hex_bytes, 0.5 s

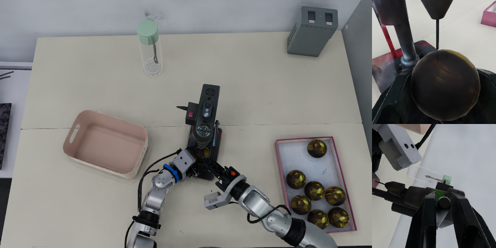R 62 876 260, -68 21 71, -30 -95 -1, 15. L 59 1033 330, 75 25 61, 63 -1 -78, 56. Camera 1079, 1 92 39, 100 -1 0

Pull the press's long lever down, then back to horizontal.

7FD80B7F880F7F9824D0C800800800800800800641
